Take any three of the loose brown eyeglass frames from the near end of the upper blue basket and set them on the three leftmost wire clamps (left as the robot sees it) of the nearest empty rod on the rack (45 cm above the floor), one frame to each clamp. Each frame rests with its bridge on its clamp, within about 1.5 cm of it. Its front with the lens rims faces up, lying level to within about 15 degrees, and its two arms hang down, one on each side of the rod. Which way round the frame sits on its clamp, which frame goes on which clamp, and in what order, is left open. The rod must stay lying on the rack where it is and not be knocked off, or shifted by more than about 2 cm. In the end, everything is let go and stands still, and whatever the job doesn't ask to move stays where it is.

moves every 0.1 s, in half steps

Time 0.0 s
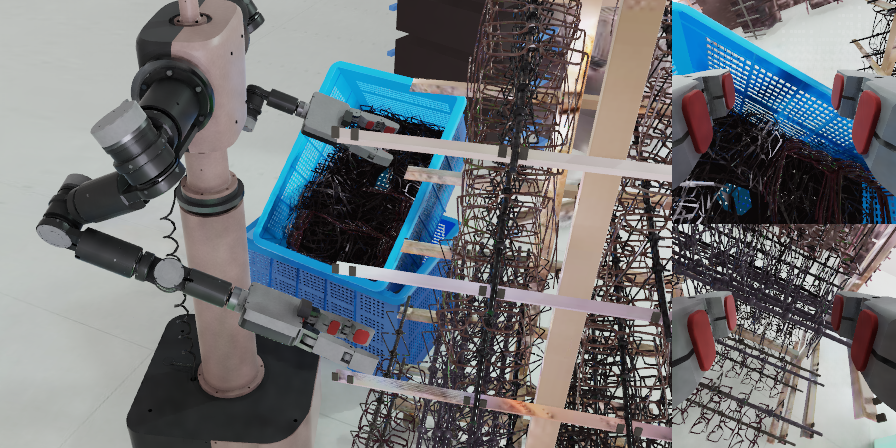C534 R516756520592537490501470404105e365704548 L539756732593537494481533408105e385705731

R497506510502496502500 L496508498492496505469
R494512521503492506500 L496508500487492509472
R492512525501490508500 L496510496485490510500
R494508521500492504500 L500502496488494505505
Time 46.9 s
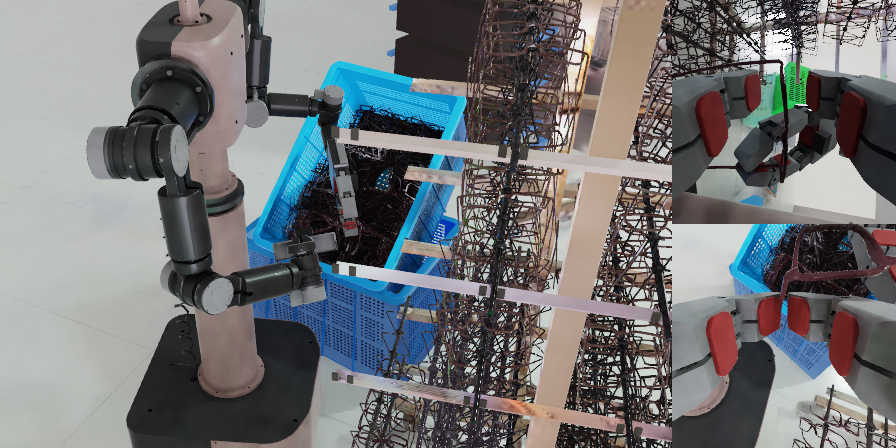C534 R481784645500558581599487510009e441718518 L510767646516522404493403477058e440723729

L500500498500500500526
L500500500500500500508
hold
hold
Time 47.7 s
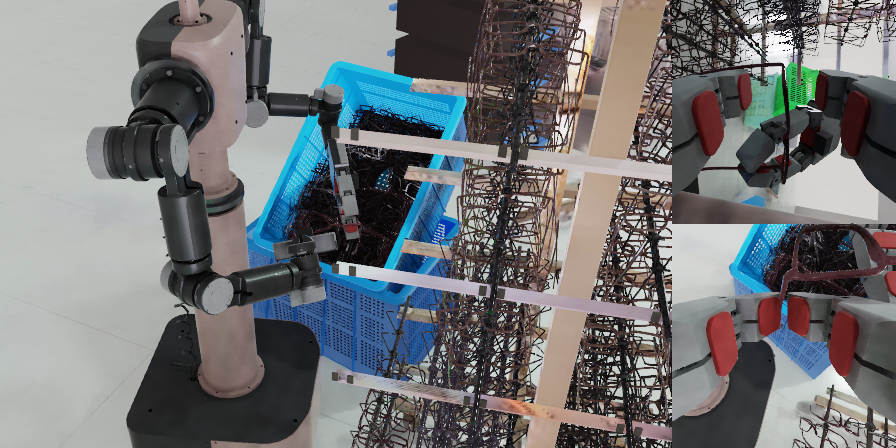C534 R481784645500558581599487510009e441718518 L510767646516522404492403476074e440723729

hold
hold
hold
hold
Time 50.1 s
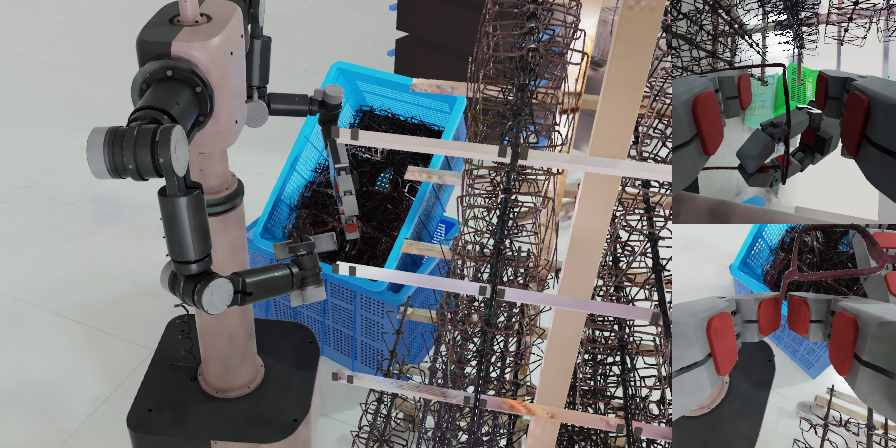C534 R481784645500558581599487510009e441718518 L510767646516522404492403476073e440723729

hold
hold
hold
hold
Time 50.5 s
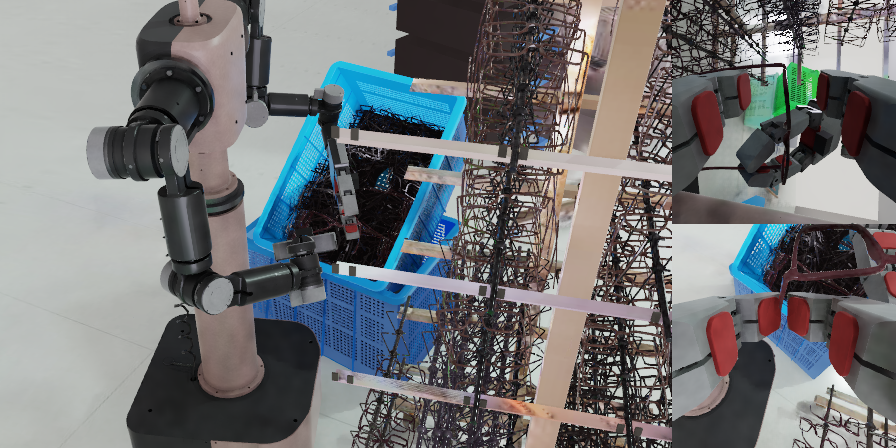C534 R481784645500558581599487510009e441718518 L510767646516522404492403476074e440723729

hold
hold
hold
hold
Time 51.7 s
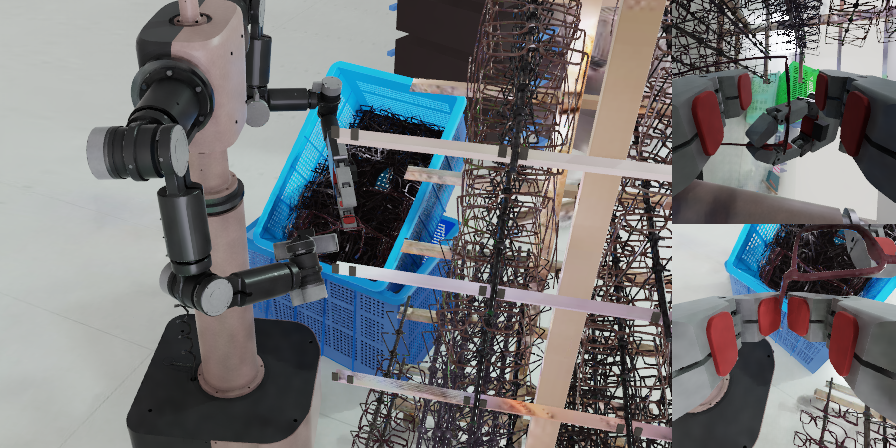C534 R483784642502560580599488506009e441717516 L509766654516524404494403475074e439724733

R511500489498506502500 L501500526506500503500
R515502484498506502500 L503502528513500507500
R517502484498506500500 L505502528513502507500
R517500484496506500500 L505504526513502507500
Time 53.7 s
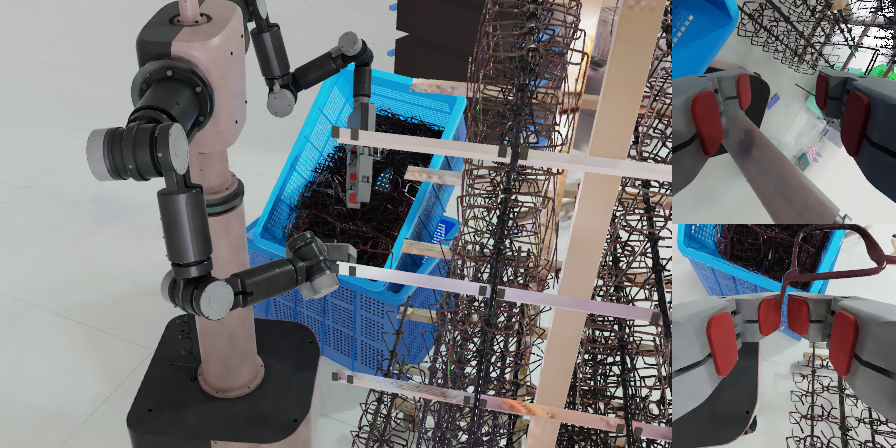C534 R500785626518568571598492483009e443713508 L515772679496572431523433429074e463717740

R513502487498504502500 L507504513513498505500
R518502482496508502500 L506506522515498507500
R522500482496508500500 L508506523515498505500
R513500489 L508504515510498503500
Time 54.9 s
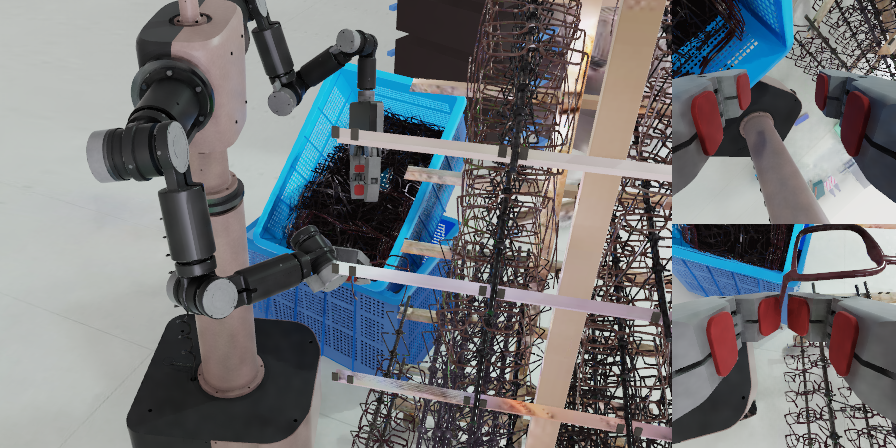C534 R511786615526574563595494468009e445711506 L519776693499590456535459416074e469715738

R517508484498506502500 L506508523516492494500
R515508484496506502500 L506508522514492495500
R513510487 L506508522513490493500
R513512489498504500500 L506508522515490490500
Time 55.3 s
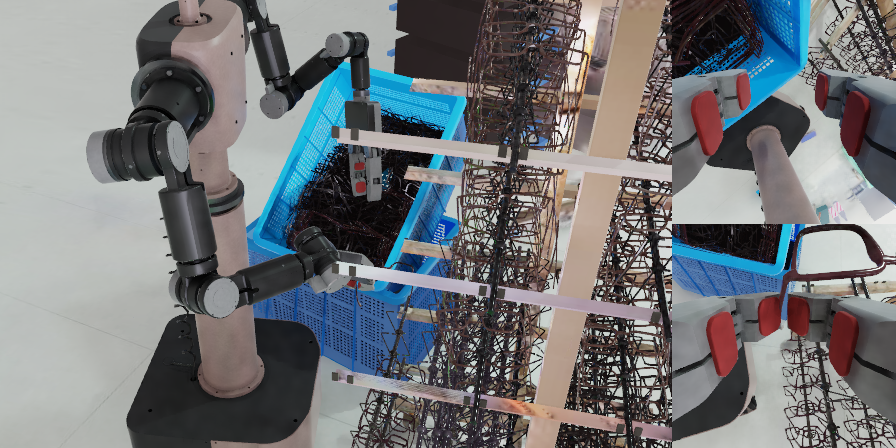C534 R513788612526575560594495465009e446710506 L521778697506594465539466415074e466717736

R511512489e493508507 L504508522513490491500
R509514491498504500500 L506506520513488489500
R507518491 L506508522515488488500
R505516493500504502500 L504508518513490491500
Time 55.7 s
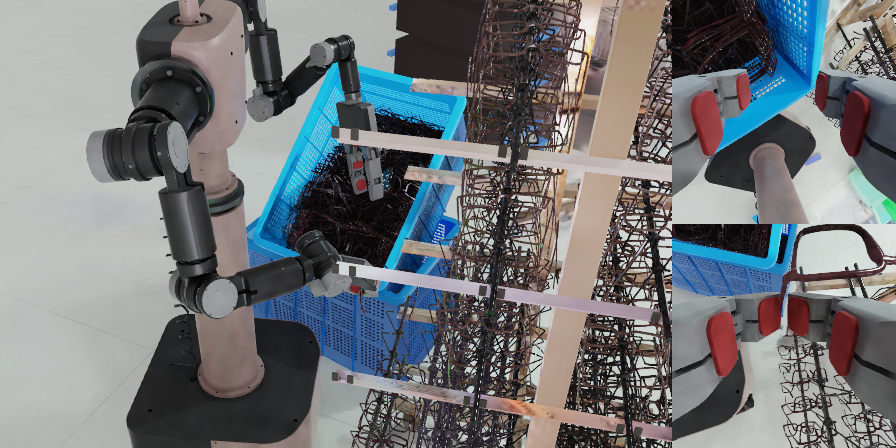C534 R516792610528576558592494462009e445711508 L523780703518596479545473415074e460721734

R503520494 L504508518513488487500e460516478
R503522494 L506508522514486483500e447520477
R503520494 L500508516511490487500
R502520496 L502510518511490487500
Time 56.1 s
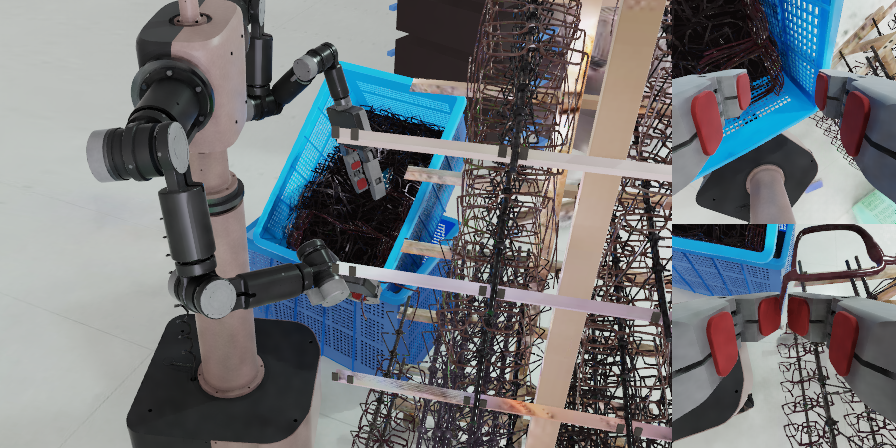C534 R517796608529576558592495461009e444712508 L524781708530595490550475417074e450724731

R500524498498502500500 L506510523514486483500
R500524498 L500510518513488487500e446510481
R500522498 L500510516511488487500e444508479
R500526498 L504508518512486483500
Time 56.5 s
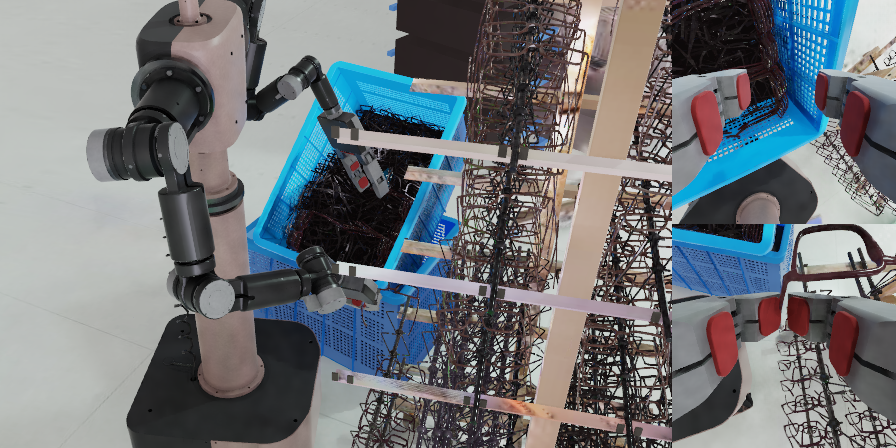C534 R517801608529577557592495461009e443713510 L526782713543590503556476421074e439726729

R500524498 L502510518513488485500
R500524498 L502510518513490487500
R500526498 L504510524515486484500
R500522498 L502510520513488485500e448496481
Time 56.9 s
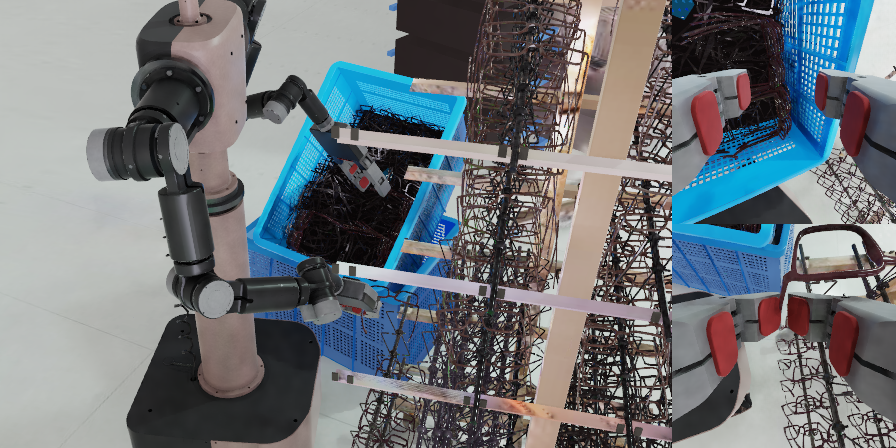C534 R517807607529577557592495461009e443714511 L528784717553583516561476425074e429726729

R498524498 L504510520513490487500e452494481
R498526498 L506512520511488487500
R500522498 L506512518511490487500
R500520502 L508514517509492491500
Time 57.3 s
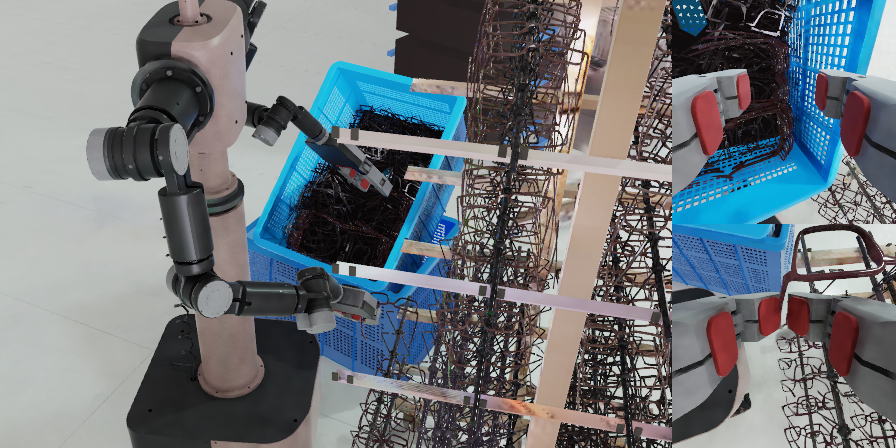C534 R517812607529577557592495461009e442716513 L529787720559576527565476428074e422725727

R500520504 L510516517507492493500
R500520502 L512514517507494491500e493498493
R500512500 L509508511506496495500e491498493
R500508502 L507510507
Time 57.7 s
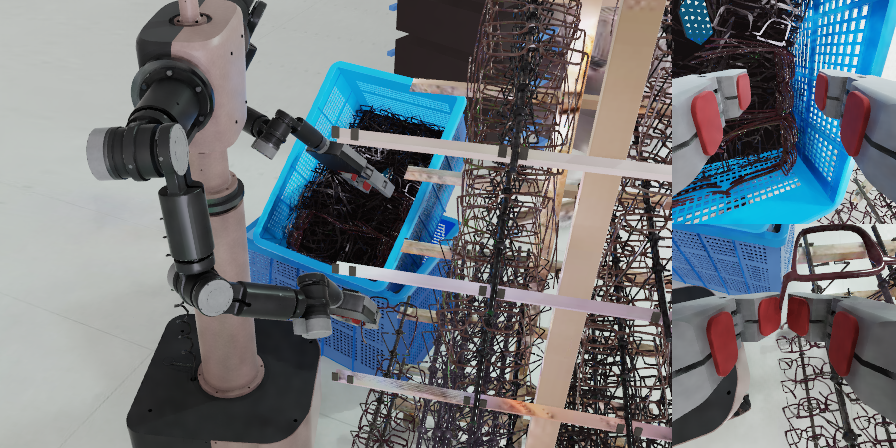C534 R517815607529577557592495461009e442716515 L531789724561572533567476429074e422725726

R501508506 L511512507
R501508506 L511514509
R502506504 L511512507500500498500
R502506504 L511510505
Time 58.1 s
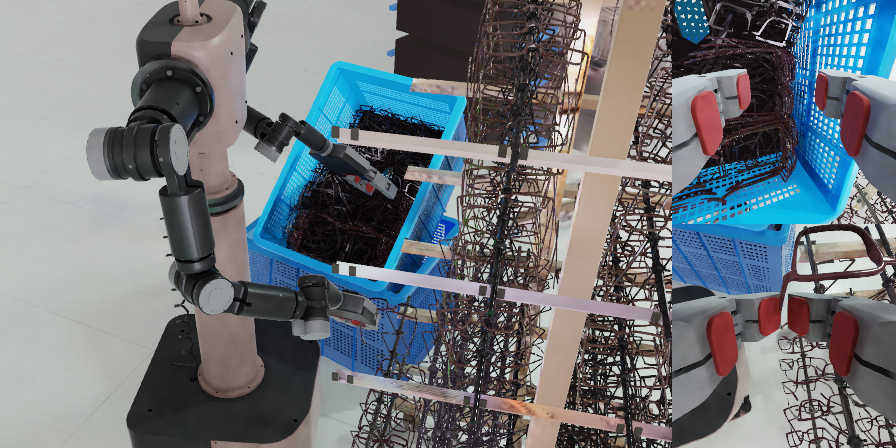C534 R517817608529577557592495461009e442717517 L533792725561572533567475430074e423725727

R502506504 L509508507
L507506505
R500502502 L506506503
R500502504 L506506501
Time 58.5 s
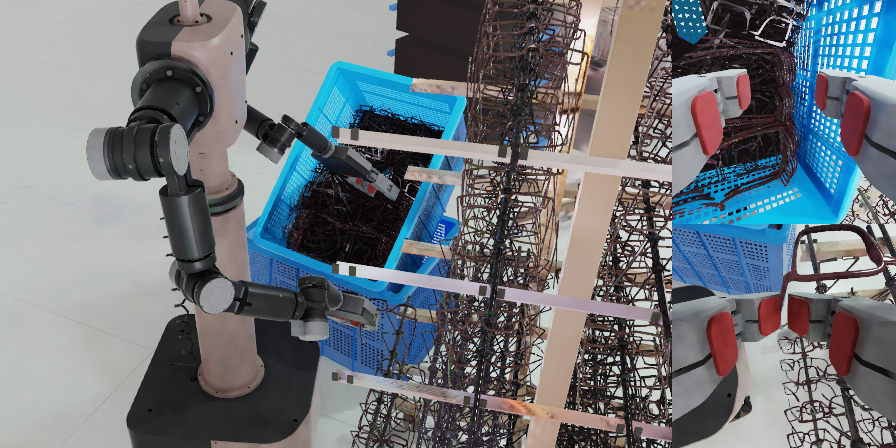C534 R516818609528577557592495461009e442717518 L535794726561572533567475430074e424725728

R500502504 L506506503
R502502502 L506506503
R502502502 L504504504
R500502504 L504504504
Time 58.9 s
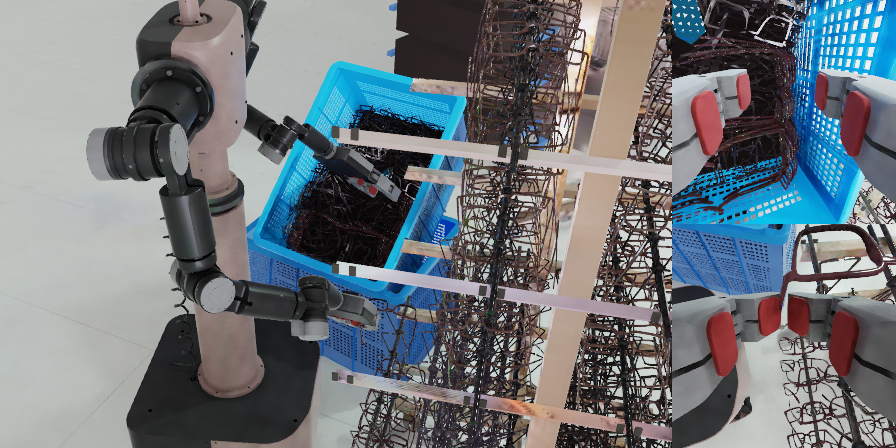C534 R516818610528577557592495461009e442717518 L536795726561572533567475430074e425726729

R500502504 L504504502
L504504502
R500502502 L504504502
L502502502
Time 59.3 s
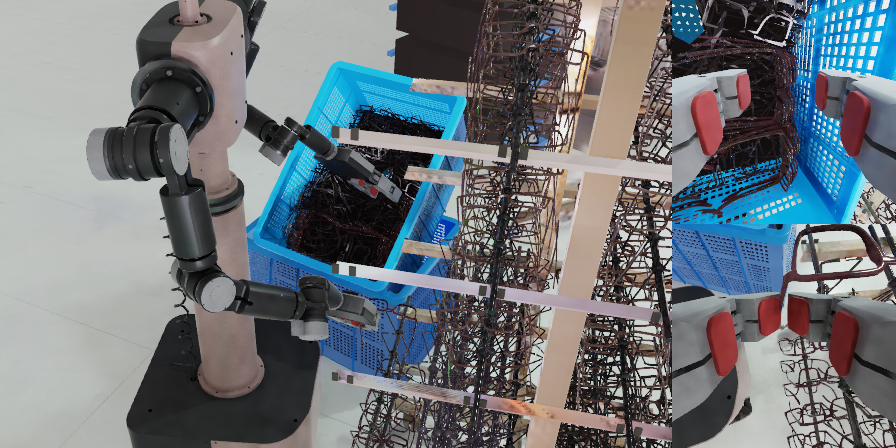C534 R517819610528577557592495461009e443717519 L537796727561572533567475430074e426726729

R500502502 L502502502
L504504502
R502500502 L504504502
R502500502 L504502504
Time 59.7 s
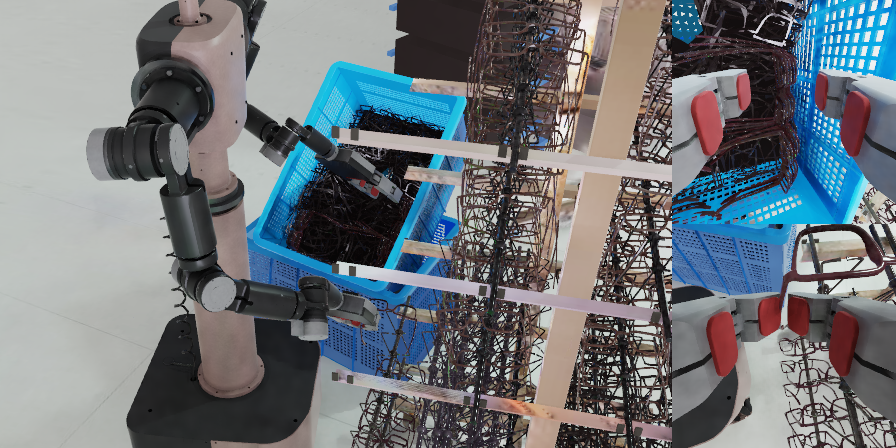C534 R517819611528577557592495461009e443717520 L537796727561572533567475430074e426726729

R500502502 L502502502
L502504502
R500500502 L504504502
R502502502 L504502502
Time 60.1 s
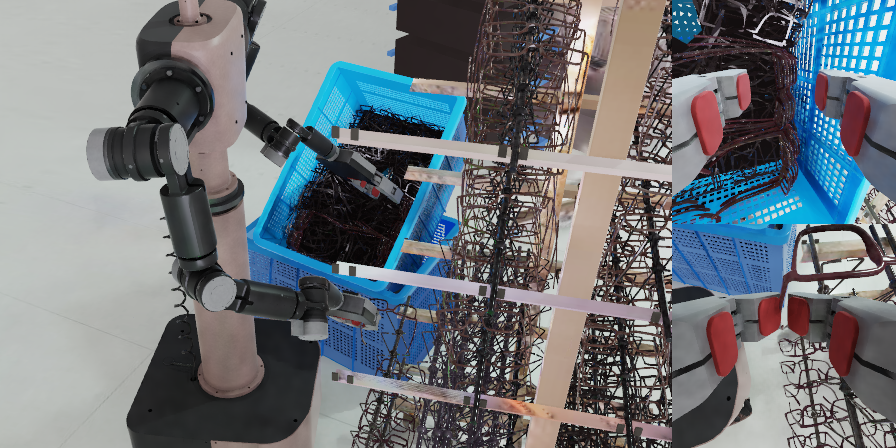C534 R517819611528577557592495461009e443717520 L538797727561572533567475430074e426726730

hold
hold
hold
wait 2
R503506510 L509510505502500500460
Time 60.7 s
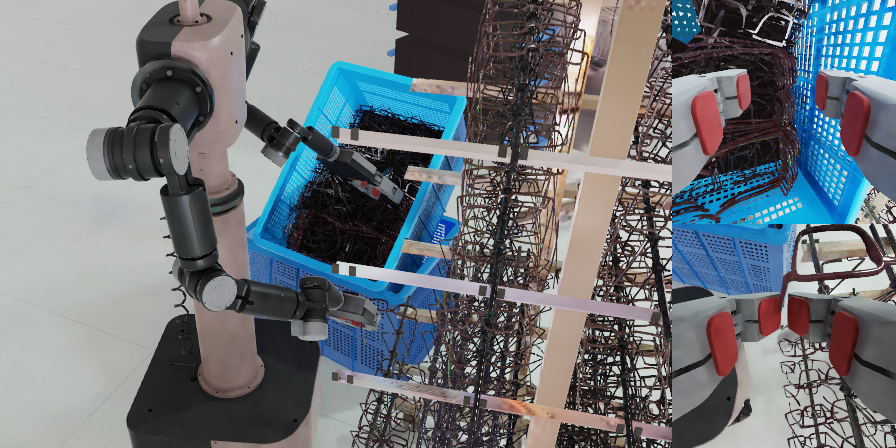C534 R517820611528577557592495461009e443717520 L538797727561572533567475430074e427726730

R506512518 L515518509502500500460
R508512523502502500500 L517518510500500500493
R506510518 L511514509
R504512516 L511512509500500500508
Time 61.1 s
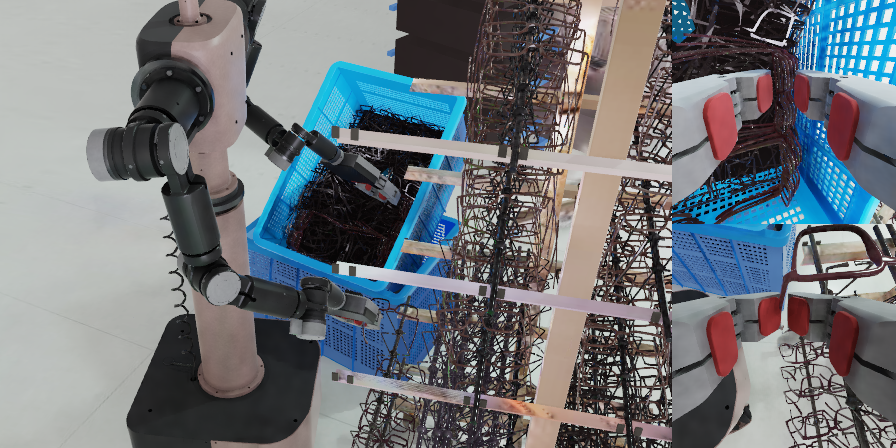C534 R518823615529576558592495460009e444718525 L541801729561572533567476429028e430726731

R508512519500502500500 L515518511
R508512523 L517520510
R506510518 L513514509
R506508516500502500500 L513512509502500500505
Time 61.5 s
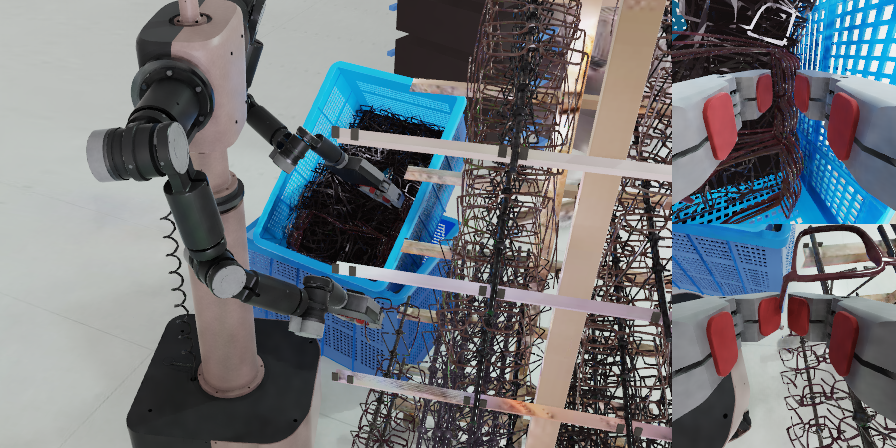C534 R520825619530576557591495459009e446718531 L544805731561572533567476429028e432726732

R506510520 L515516511
R506512522500502500500 L517520510
R506510518 L513514509
R503508514 L509508505
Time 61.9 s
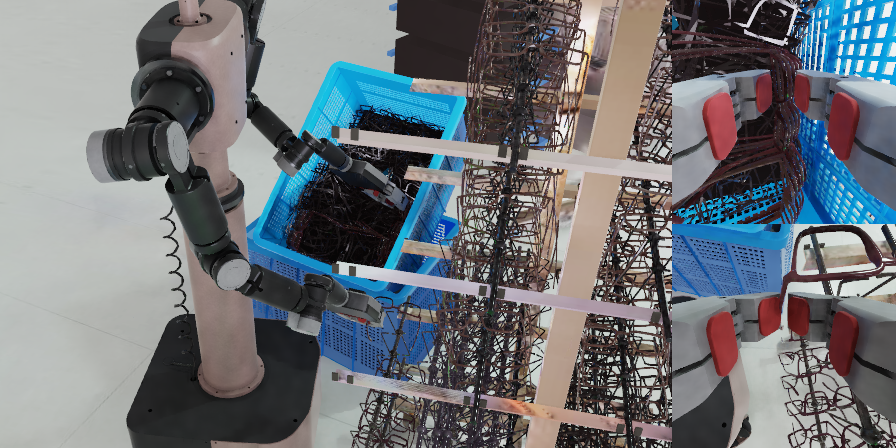C534 R521827623531577557591495458009e448717536 L547808733561571534567476429029e435726733

R503508512 L509508505
R503510510 L509508505
R503508508 L507508505
R498506504 L499504506500498504505
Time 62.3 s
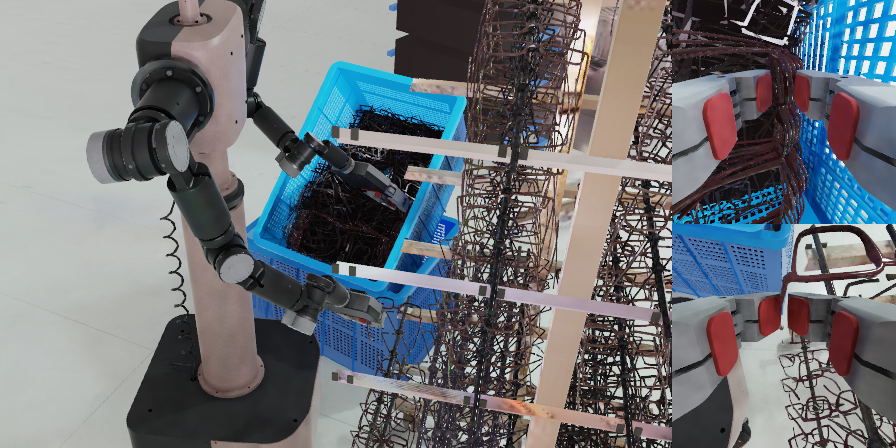C534 R522829625530577557591495458009e449716539 L548810734561572534567477429029e437726733

L490500505503496506500
L487500507502496504500
L489498507502496504500
L485500510505494506505
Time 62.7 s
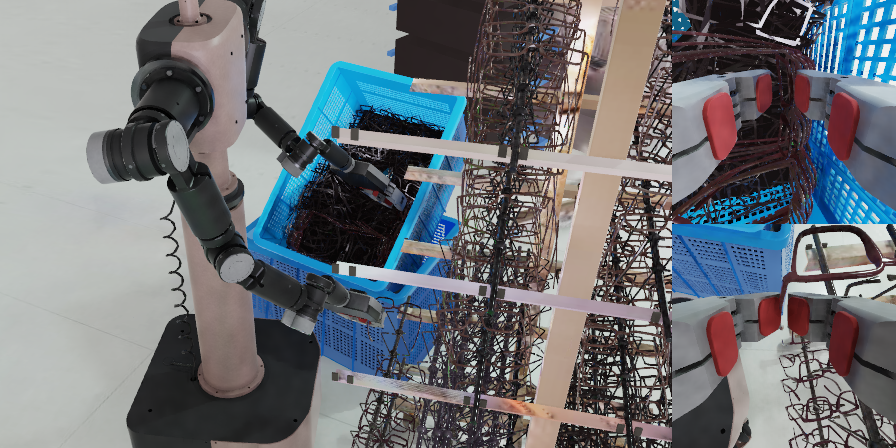C534 R522829625531576557591495458009e449716540 L546810736557573538570481432030e438726731

L487500507505494506500
L487500507503496506500
L487500509503496506500
L489504511505494506505
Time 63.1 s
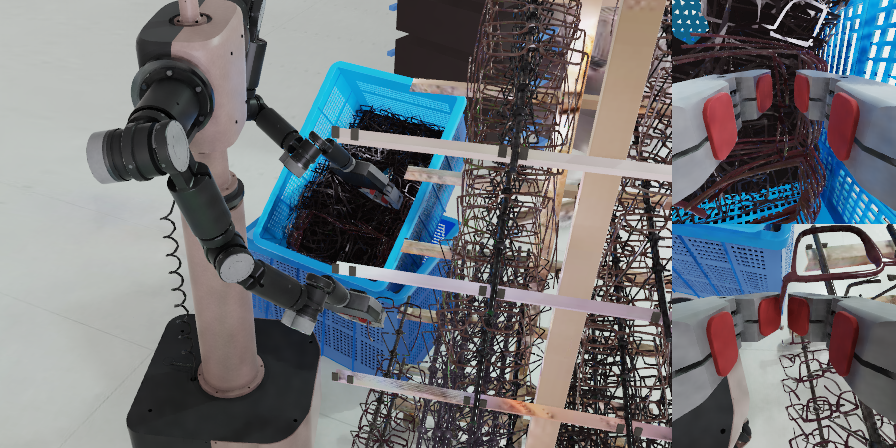C534 R522829625531576557591495458009e449716540 L543810738552574542574486434029e439726728

L491504509505494506500
L494500505
L498504504500498502500
L501508508502496504500
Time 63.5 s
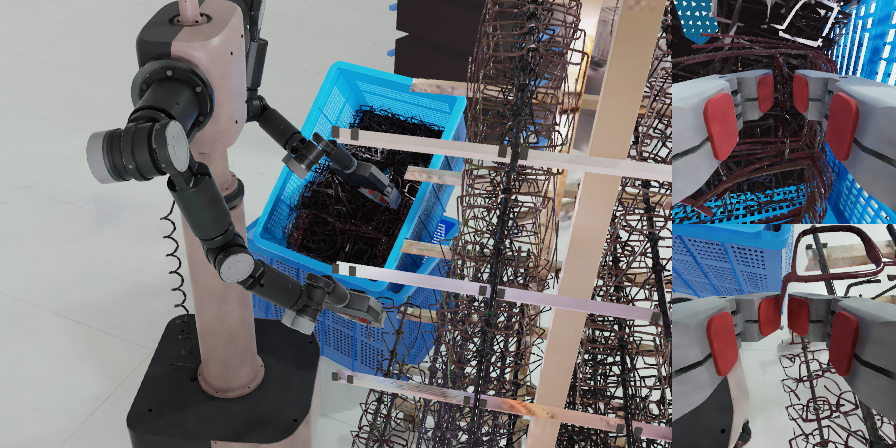C534 R522829625531576557591495458009e449716540 L542811740549575545576488436026e441725727

L501506508504496504500e516496482
L502504504502496502500
L500504504500496504500
L502504504
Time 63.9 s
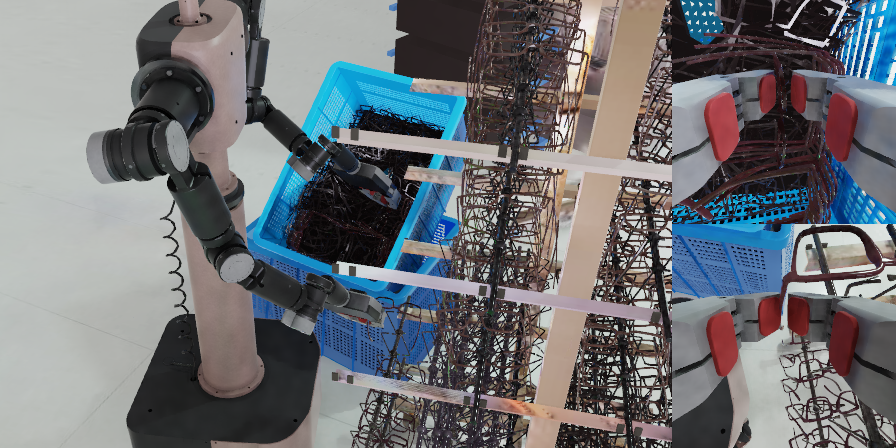C534 R522829625531576557591495458009e449716540 L542812741546575548578492438026e445724724

L504504504502498502505
L501504506
L502504504502498502500
L500504504
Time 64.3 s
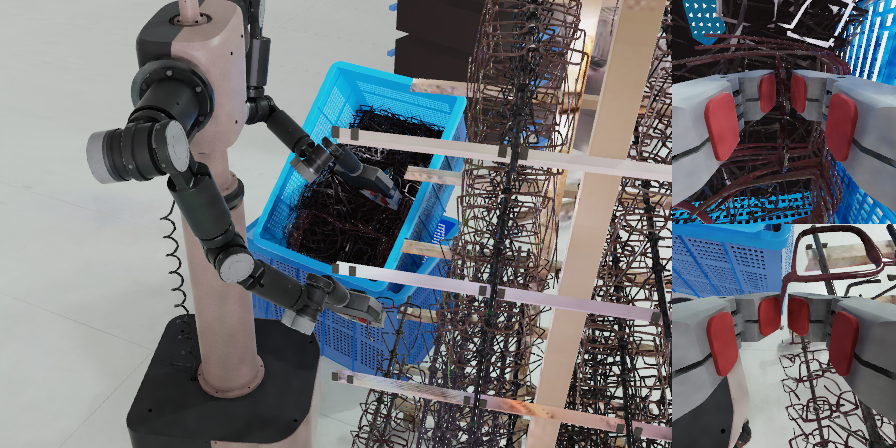C534 R522829625531576557591495458009e449716540 L542813742544575550579494439026e447724723

L502502502500498502505
L502504502
L502502502
L500504502
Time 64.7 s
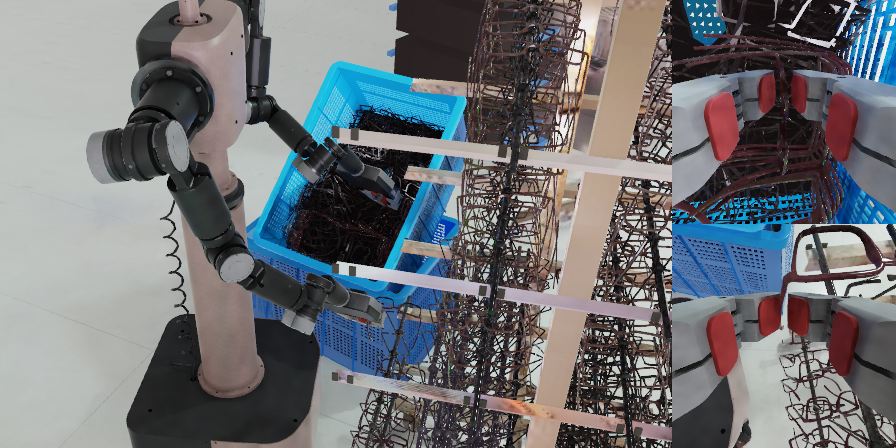C534 R522829625531576557591495458009e449716540 L542814743543575550580495440024e449723722

L500504504502498502500
L502504504e519496504
L504502502e515498507
L502502502500500502500
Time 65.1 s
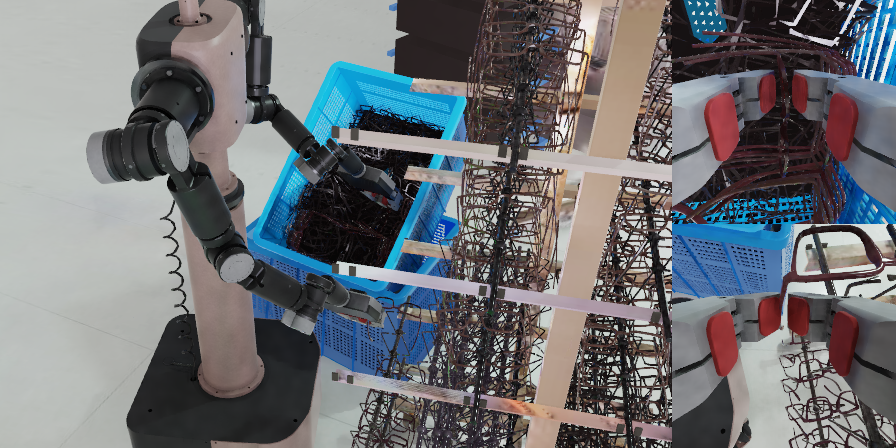C534 R522829625531576557591495458009e449716540 L543815743541576551580496441024e451723723

L500502502
L502502504502498502500
hold
hold
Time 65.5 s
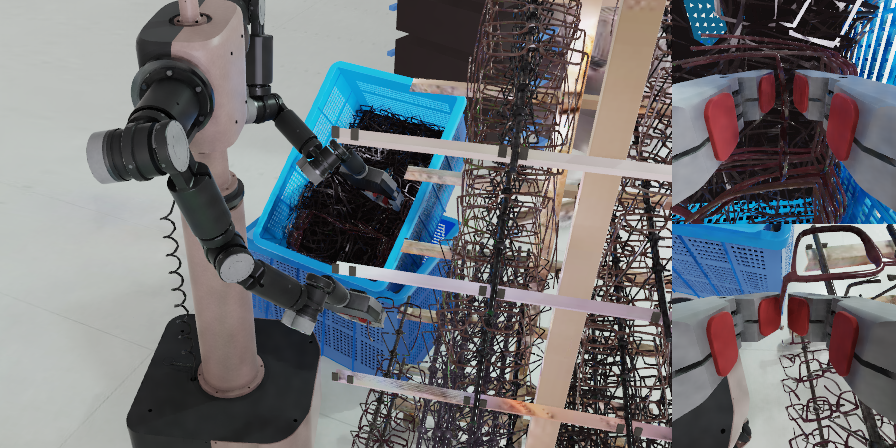C534 R522829625531576557591495458009e449716540 L543815744540575552581498441024e453722722

hold
L500500500500500500505
hold
hold
